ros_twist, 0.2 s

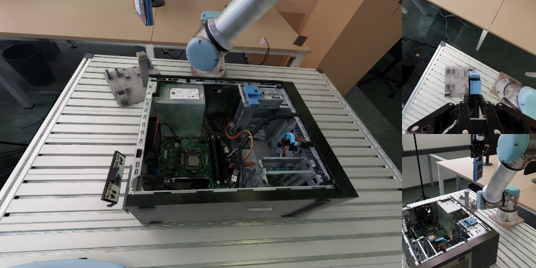R 57 -256 364, 0 0 -100, -48 88 0, 27. Camera 734 -124 485, -59 11 -80, 5 99 10

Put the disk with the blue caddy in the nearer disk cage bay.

twist: {linear: {x: 0.026, y: -0.013, z: 0.011}, angular: {x: 0.00, y: 0.00, z: 0.09}}
gripper: {position: 0.000}
